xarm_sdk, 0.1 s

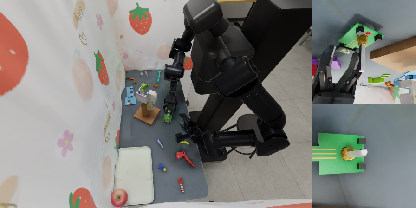R 168 16 25, 16 47 -87, 94 -35 -2, 50. L 103 111 70, 32 -85 -42, 11 -40 91, 64. Camera 323 575 956, -5 -56 -83, -100 10 0
right.set_servo_cartesian([168.0, 15.6, 25.0, -179.0, -29.6, 68.9])
right.set_gripper_position(402)
left.set_servo_cartesian([102.8, 110.8, 70.1, 114.6, -2.1, 19.7])
left.set_gripper_position(514)

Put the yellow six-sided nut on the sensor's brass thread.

right.set_servo_cartesian([160.7, -11.5, 53.4, -178.4, -28.5, 62.8])
right.set_gripper_position(400)
left.set_servo_cartesian([102.6, 110.7, 70.0, 114.7, -2.1, 19.6])
